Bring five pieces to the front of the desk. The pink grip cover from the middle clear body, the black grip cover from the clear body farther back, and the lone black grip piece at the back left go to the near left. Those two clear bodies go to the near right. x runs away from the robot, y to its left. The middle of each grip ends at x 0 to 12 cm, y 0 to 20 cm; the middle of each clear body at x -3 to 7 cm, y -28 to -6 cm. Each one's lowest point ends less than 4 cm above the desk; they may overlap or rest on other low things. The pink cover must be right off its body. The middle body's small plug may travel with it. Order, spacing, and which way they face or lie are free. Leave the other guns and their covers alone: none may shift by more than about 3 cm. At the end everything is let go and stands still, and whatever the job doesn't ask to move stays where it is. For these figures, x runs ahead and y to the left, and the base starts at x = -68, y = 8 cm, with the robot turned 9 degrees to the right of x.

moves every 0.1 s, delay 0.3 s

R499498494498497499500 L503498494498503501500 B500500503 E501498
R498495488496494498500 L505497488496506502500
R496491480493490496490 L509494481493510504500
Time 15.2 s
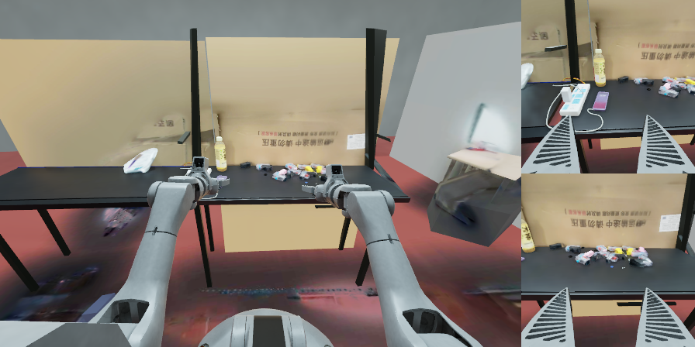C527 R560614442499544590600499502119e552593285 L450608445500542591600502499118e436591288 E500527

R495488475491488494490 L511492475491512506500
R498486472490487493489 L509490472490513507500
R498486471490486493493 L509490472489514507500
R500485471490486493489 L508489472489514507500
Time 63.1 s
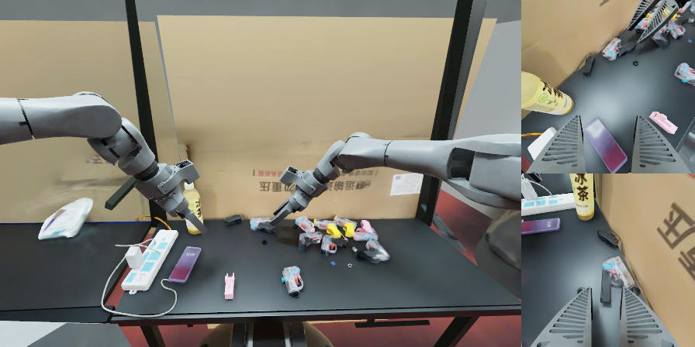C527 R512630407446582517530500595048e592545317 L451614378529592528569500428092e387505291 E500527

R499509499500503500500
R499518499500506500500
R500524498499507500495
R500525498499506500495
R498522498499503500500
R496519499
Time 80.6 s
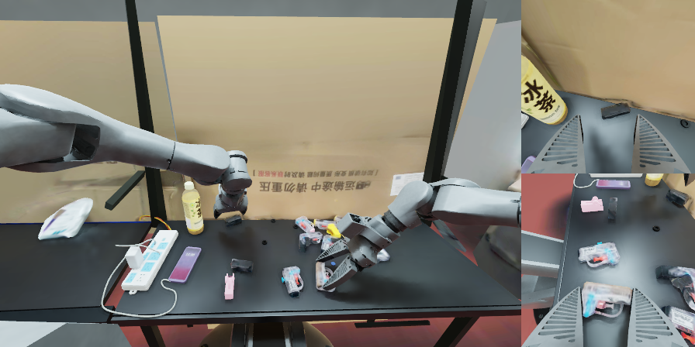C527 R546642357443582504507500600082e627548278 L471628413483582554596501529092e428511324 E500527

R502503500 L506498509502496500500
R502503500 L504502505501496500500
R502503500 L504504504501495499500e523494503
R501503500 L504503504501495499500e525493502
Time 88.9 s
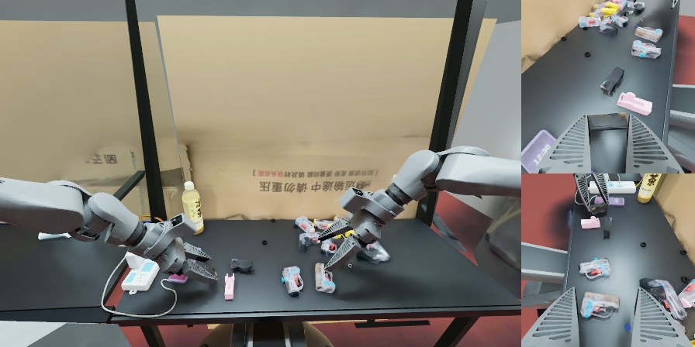C527 R546624361443582504506500600099e628542280 L463639357554580526541501409067e386505288 E500527

L499503501500501501519
L499501501500501501519
L499501501500500501517e498503498
L499501501500500500504e498504497
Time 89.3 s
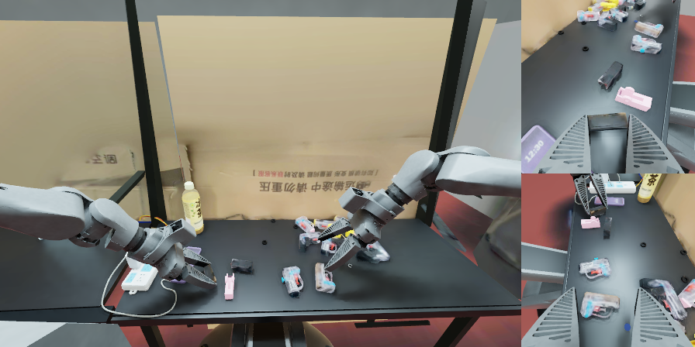C527 R546624361443582504506500600099e628542280 L462642356554581525541500409067e386507289 E500527

L498503496
hold
L500498502
L500499502
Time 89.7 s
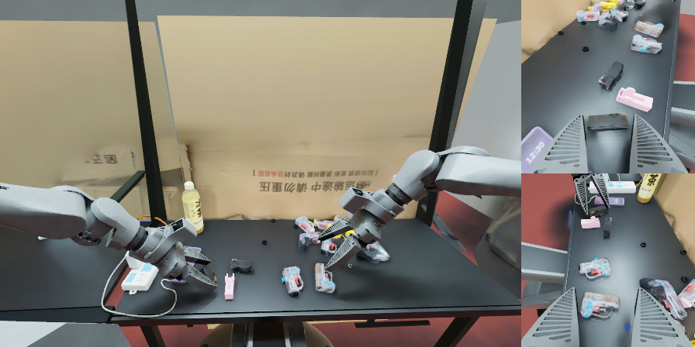C527 R546624361443582504506500600099e628542280 L462643356554581524541500409083e385507289 E500527

hold
hold
hold
hold
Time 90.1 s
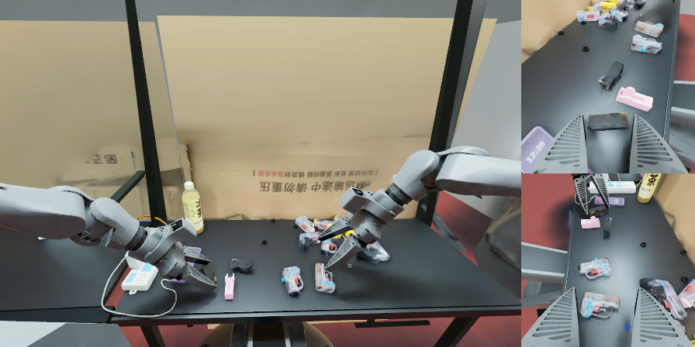C527 R546624361443582504506500600099e628542280 L462642356554581524541500409083e385507288 E500527

L500493500
L500485500
L501474502
L500466504
L500463509
L500464513
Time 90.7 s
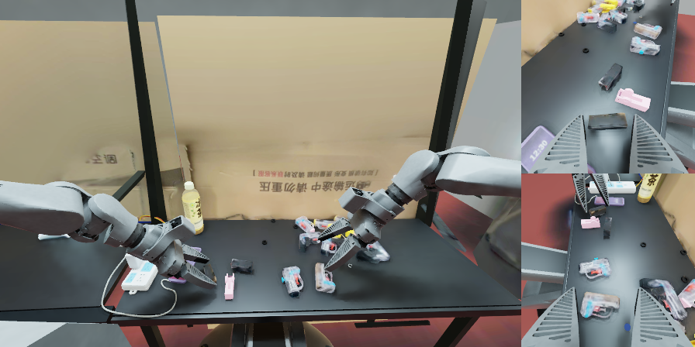C527 R546624361443582504506500600099e628542280 L462639356553581524541500409083e384506286 E500527

L500473510e497496490
L501481507e498499493
L501492502
L501497501
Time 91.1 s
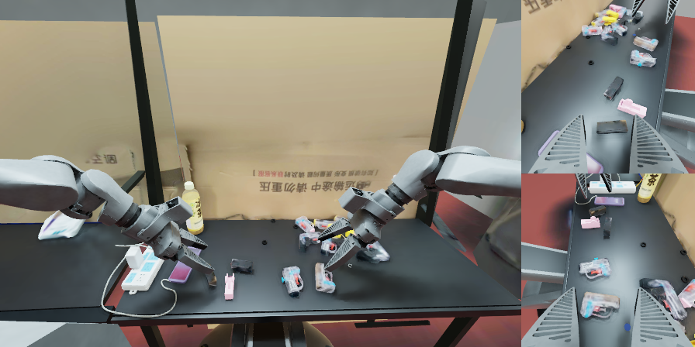C527 R546624361443582504506500600099e628542280 L461626359553581524541500409083e383502280 E500527

hold
hold
hold
hold
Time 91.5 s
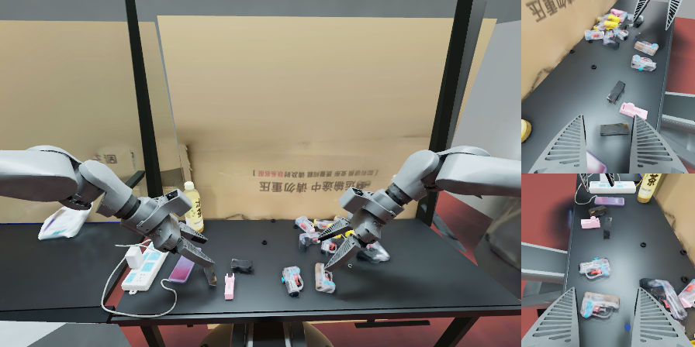C527 R546624361443582504506500600099e628542280 L461623360553581524541501409083e382502278 E500527

hold
hold
hold
hold
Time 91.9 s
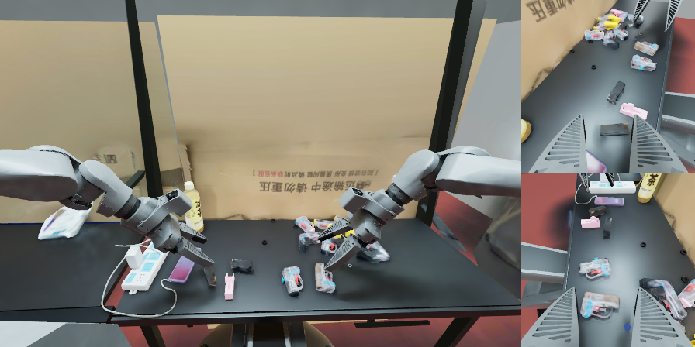C527 R546624361443582504506500600099e628542280 L461623360553581524541501409083e382502278 E500527

hold
hold
hold
hold
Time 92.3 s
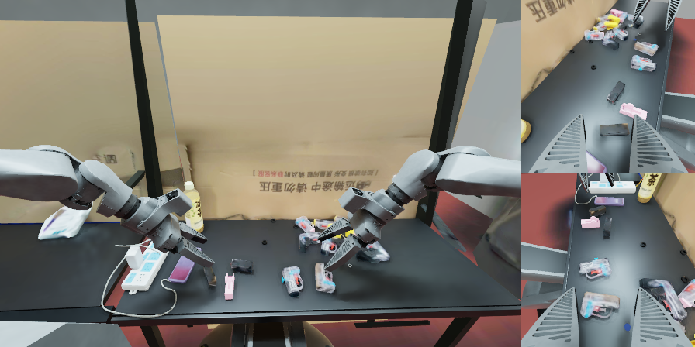C527 R546624361443582504506500600099e628542280 L461622360554581524541500409083e382502278 E500527

hold
hold
hold
hold
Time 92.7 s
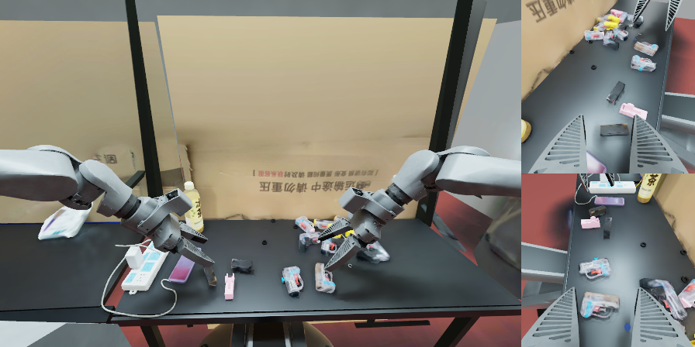C527 R546624361443582504506500600099e628542280 L461622360554581524541500409083e382502278 E500527

done
